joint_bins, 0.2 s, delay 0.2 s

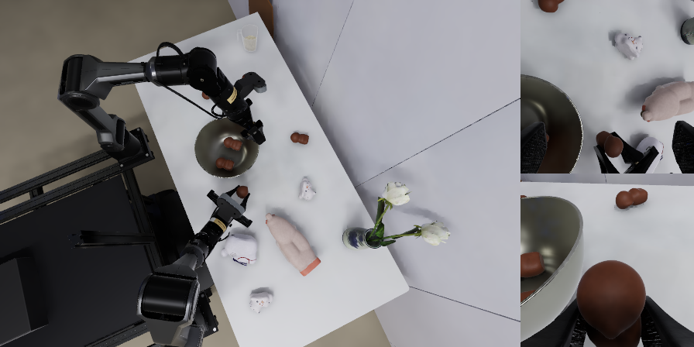R joints 57 112 -31 30 -55 1, 286 -8 86, 76 49 -43, 47 -87 -18, 35. L joints -21 98 -94 -18 64 -27, 377 99 287, 29 -40 -87, 9 -89 44, 85. Camera 279 -163 953, 10 21 -97, 91 -41 0

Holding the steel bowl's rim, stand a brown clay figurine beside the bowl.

126 143 125 123 121 132 0 128 128 128 128 128 128 220
